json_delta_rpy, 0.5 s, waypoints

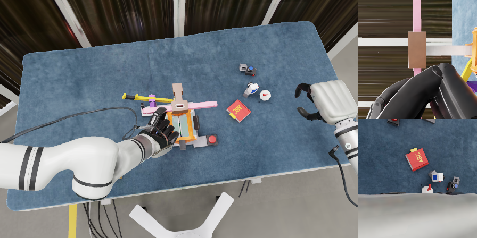R 370 -361 177, 32 46 -83, 91 9 40, 27, tips -18 96 109, -35 120 134, -30 86 77, -42 86 60, -61 81 54. L 397 13 188, 96 -26 0, 0 0 -100, 16, tips 8 95 107, 33 112 139, 31 83 84, 45 84 67, 61 81 58. Camera 147 10 760, 35 -5 -93, -14 -99 0

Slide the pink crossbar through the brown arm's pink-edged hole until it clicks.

{"right": {"position": {"x": 0.2, "y": 0.1, "z": -0.1}, "grip": 0.31, "thumb": {"thumb_x": 0.2, "thumb_y": 0.3, "thumb_z": -0.6}, "index": {"index_x": 0.0, "index_y": -0.1, "index_z": 0.0}, "ring": {"ring_x": 0.1, "ring_y": 0.0, "ring_z": -0.1}}, "left": {"position": {"x": 8.9, "y": 29.7, "z": 0.7}, "rotation": {"roll": 0.2, "pitch": -0.1, "yaw": 0.0}, "grip": 0.23, "thumb": {"thumb_x": -0.1, "thumb_y": 0.1, "thumb_z": -0.2}, "index": {"index_x": -0.1, "index_y": -0.5, "index_z": -0.2}}}
